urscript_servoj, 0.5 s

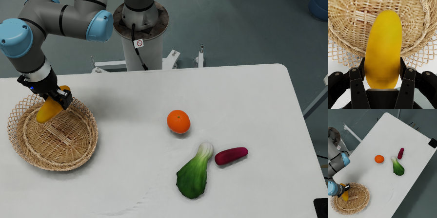R joints 101 -101 -112 -57 90 11, 526 -34 100, 0 0 -100, -1 -100 0, 58. Camera 809 438 887, -44 -18 -88, -39 92 1
servoj([1.7594, -1.7611, -1.9511, -1.0016, 1.5790, 0.1933])
rq_move(87)

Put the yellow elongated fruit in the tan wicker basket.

servoj([1.6049, -1.9687, -1.8500, -0.8969, 1.5788, -0.0527])
rq_move(90)
